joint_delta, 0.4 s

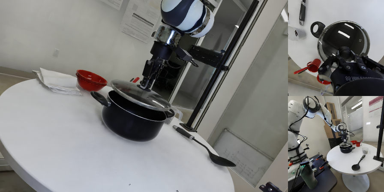R joints -2 37 1 -101 -1 138 -30, 662 -10 187, 0 0 -100, -50 87 0, 46. Camera 121 451 321, 73 -64 -24, -53 -75 40

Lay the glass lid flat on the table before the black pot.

R499477501481506496496459
